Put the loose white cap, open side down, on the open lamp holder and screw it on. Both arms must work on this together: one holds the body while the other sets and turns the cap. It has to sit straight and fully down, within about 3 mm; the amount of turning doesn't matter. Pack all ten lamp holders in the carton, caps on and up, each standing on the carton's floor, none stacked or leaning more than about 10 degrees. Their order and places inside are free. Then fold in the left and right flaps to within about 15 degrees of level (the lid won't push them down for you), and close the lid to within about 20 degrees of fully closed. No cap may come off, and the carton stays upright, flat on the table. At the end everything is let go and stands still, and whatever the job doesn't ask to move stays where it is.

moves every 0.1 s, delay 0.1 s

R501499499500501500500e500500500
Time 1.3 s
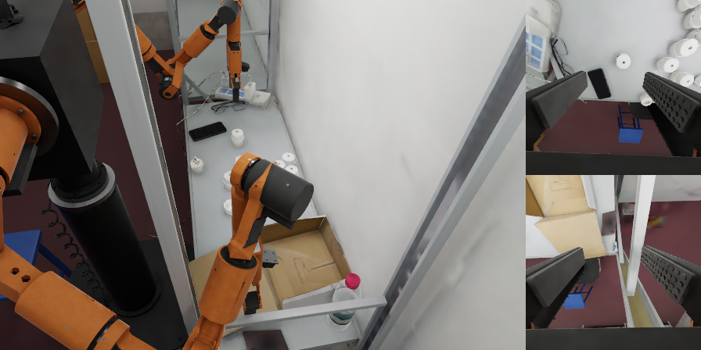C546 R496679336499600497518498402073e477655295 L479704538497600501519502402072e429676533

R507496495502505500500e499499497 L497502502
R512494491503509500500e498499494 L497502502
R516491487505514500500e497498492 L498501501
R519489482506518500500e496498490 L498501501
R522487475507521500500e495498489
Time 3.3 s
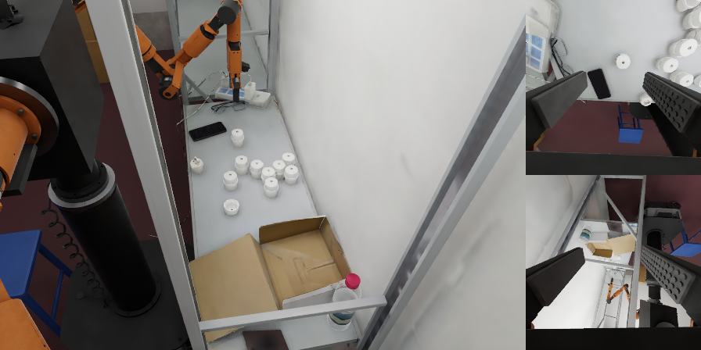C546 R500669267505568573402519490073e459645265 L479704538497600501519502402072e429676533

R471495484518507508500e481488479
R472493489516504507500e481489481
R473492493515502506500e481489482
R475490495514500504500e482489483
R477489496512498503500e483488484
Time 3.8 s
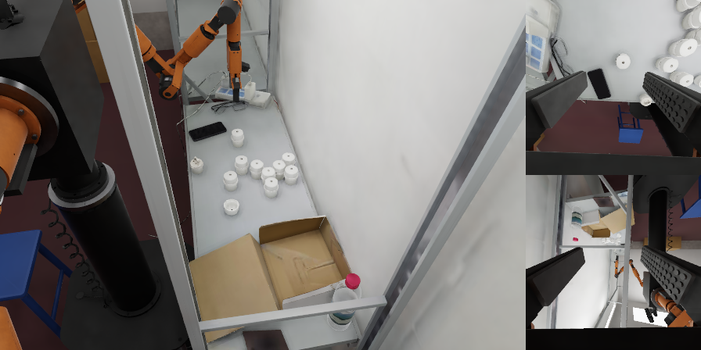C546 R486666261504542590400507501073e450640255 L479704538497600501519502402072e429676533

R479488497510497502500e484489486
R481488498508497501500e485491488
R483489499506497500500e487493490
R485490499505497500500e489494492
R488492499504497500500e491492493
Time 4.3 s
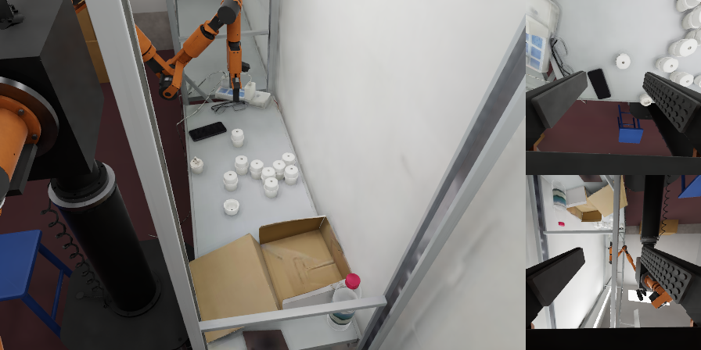C546 R476661261498527596400505497073e443636249 L479704538497600501519502402072e429676533

R492494499502497500500e493493494
R495496499e496496497
R498498499e499499499
hold
hold
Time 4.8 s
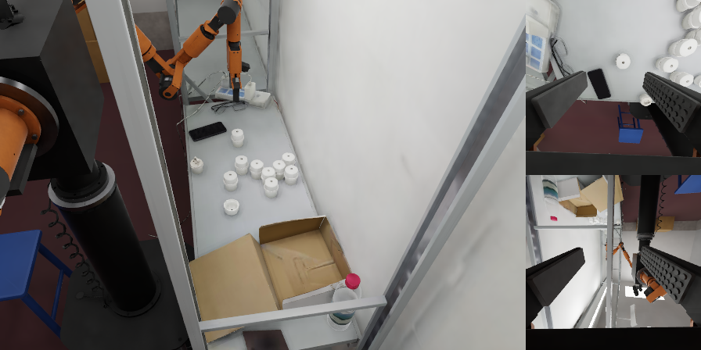C546 R473659261495525597400505494073e440634247 L479704538497600501519502402072e429676533

hold
hold
R500504501500500501500e499502500
R500518505499500505500e503510505
R498536511497499511500e508522513
R494555519495497516500e510534520
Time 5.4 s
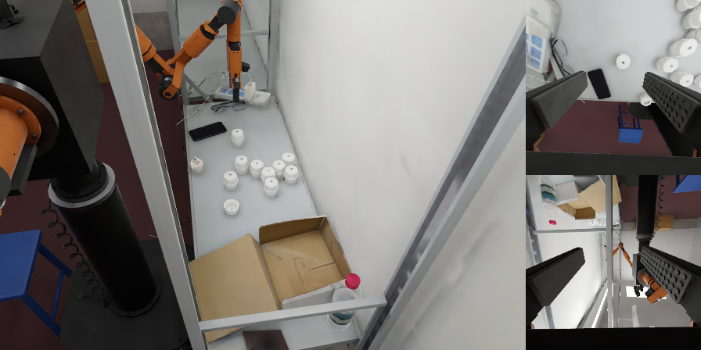C546 R473664262493525597400499493073e441638249 L479704538497600501519502402072e429676533

R487571525492495520500e509545527
R475584530490493523500e504555535
R460592536489490524500e494563542
R443594542488487524500e482569549
R426592547488483523500e468571555
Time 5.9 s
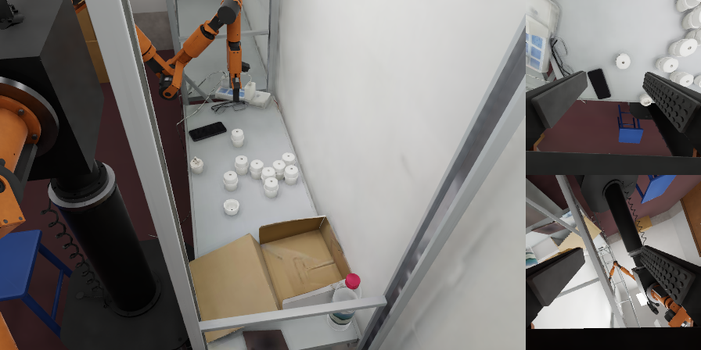C546 R459705277470534589410460485073e441662266 L479704538497600501519502402072e429676533

R411585552490478521500e453567559
R398573557494475519500e439560562
R390558562498474516500e428549564
R386543567502474513500e419537565
R387526571507475510500e416523564
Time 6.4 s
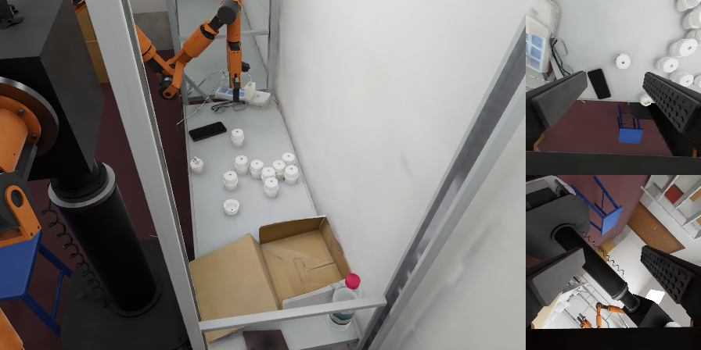C546 R409743307426527562440431460073e413692298 L479704538497600501519502402072e429676533

R392510573511477507500e416510561
R400496573514480505500e421498557
R412486570515483504500e429489551
R427480564515487502500e440484543
R443478553514491501500e452483535
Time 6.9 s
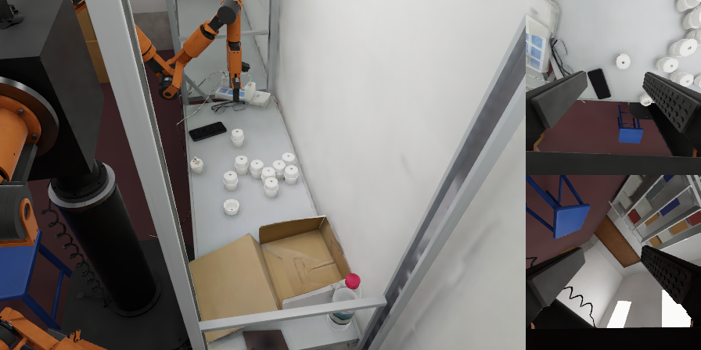C546 R359744344406509534468439428073e375695327 L479704538497600501519502402072e429676533

R459480540511494501500e466485526
R478487524506497500500e481490514
R492495509e492496505
R498499501
hold
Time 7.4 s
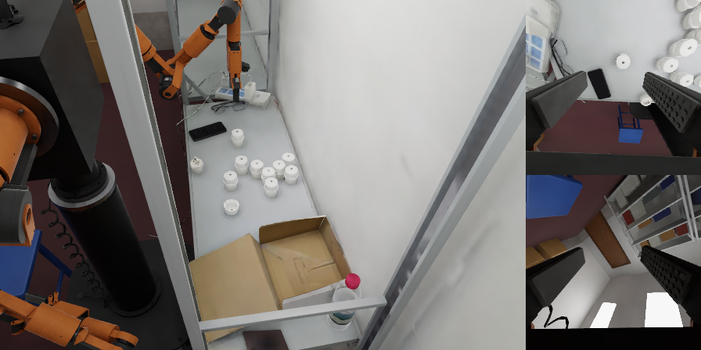C546 R344737358404505528474449418073e361690337 L479704538497600501519502402072e429677533

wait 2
L505502495499502498500
L509504490498505495500
L520510480496511489500
L529515470495515485500
L536519460493519481500
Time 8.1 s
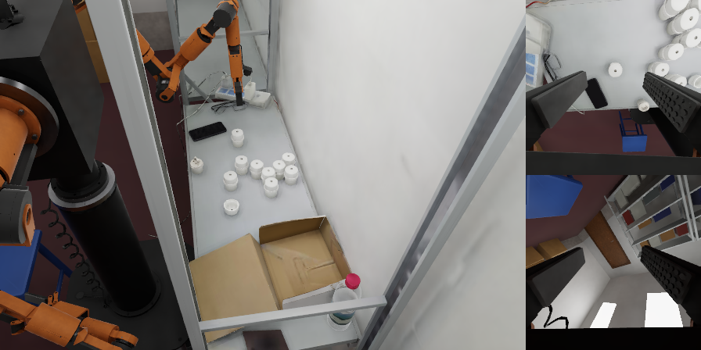C546 R344737358404505528474449418073e361690337 L485707532508600497508497400072e425680532

L541521454492522478500
L541522453491522478500
L542522453491523478500
L542522453491523477500
L541522453491522477500
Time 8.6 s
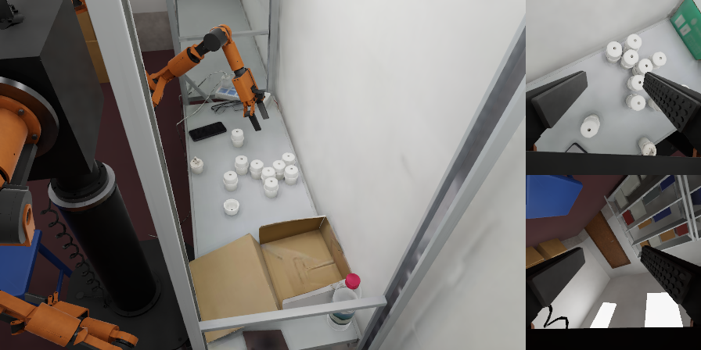C546 R344737358404505528474449418073e361690337 L508717508541587471462488408072e411689530

L540521455491521478500
L539520457492520479500
L532516464493516483500
L526513471494513487500
L518507481496509491500
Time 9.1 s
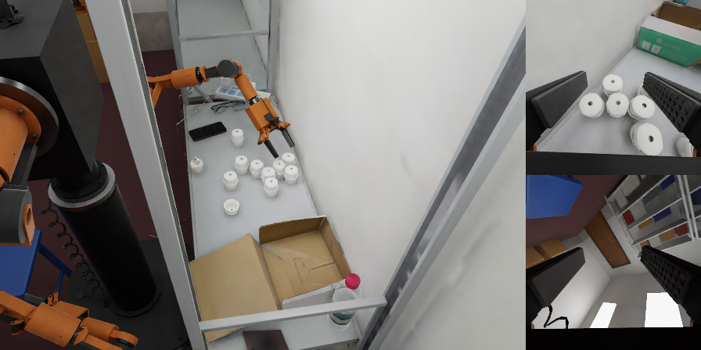C546 R344737358404505528474449418073e361690337 L527727486553563443428498430072e406691530

L512503489497505495500
L505501494498502498500
L501500498
hold
hold
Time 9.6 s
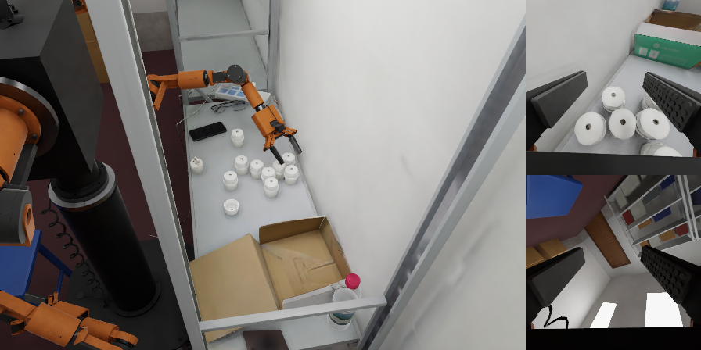C546 R344737358404505528474449418073e361690337 L531729481553557437424500435072e409690531

hold
L501509500
L503517499
L502525499
L501530499
L501526499
L500519500
